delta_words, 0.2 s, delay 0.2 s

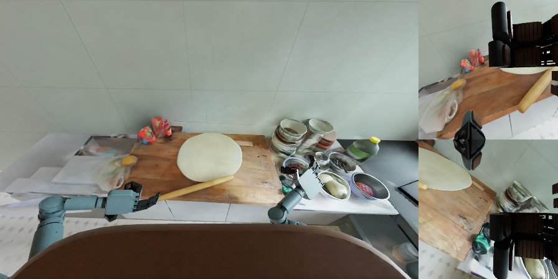R 430 622 411, -27 69 67, -96 -12 -26, 145, tips -79 -43 124, -126 -204 91, -101 -217 86, -14 -82 62, 5 -92 53. L -369 690 314, -32 42 85, 95 9 31, 147, tips -81 47 121, -118 210 87, -92 222 82, -12 82 61, 8 91 53. Base. Camera 859, 0 71 71, 100 0 0

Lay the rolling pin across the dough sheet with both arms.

R tipaway 0t500500500 L right 0 B519505500
